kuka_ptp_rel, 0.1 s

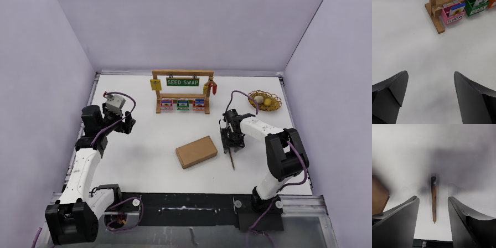R joints 19 98 56 -42 1 11, 253 -210 25, 10 1 -100, 12 -99 0, 41. L joints 4 57 40 -11 27 13, 320 268 200, 82 -37 -43, -41 -91 0, 71. Camera -149 10 974, 50 0 -87, 1 -100 1

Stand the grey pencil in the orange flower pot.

R: PTP_REL {A1 0.01, A2 -0.01, A3 0.10, A4 -0.12, A5 0.00, A6 0.01}
R: GRIP(41.1)
L: GRIP(72.3)
